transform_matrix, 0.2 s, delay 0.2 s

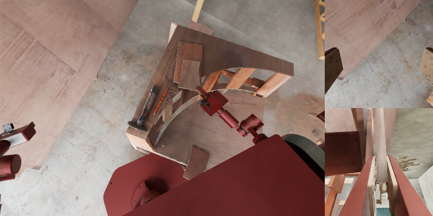R 423 -425 21, 96 28 0, 0 0 100, 7. L 566 397 -29, 67 0 -74, 1 -100 1, 74. Base. Head -25 68. Camera 170 -36 693, 32 -24 -92, -41 -91 9
right matrix: -0.279 -0.001 0.960 0.423 0.960 0.003 0.279 -0.425 -0.003 1.000 0.000 0.021; gripper: 0.007
left matrix: 0.741 0.012 0.672 0.566 0.015 -1.000 0.000 0.397 0.672 0.010 -0.741 -0.029; gripper: 0.074
base: 0.000 0.000 0.000
head: -0.434 1.188

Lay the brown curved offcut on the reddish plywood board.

right matrix: -0.284 -0.002 0.959 0.424 0.959 0.003 0.284 -0.423 -0.003 1.000 0.001 0.018; gripper: 0.045
left matrix: 0.740 0.012 0.672 0.566 0.016 -1.000 0.001 0.397 0.672 0.010 -0.740 -0.029
head: -0.433 1.187
